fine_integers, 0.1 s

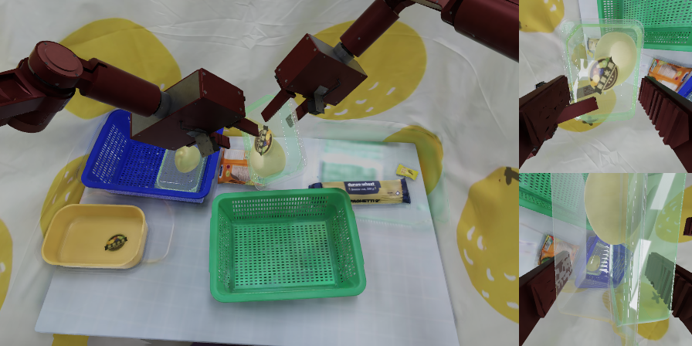R 515 -36 362, -23 60 -76, -38 67 64, 65. L 431 39 405, 28 -60 -75, 2 78 -62, 58. Camera 64 -19 890, 52 3 -86, 6 -100 0
51533,-3571,36233,6840,-27910,-10420,6537,43149,3923,40545,-1132,27051,-9480,5837

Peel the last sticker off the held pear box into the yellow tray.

51535,-3573,36230,6838,-27910,-10420,2486,43670,3309,39949,-999,26986,-9499,5788
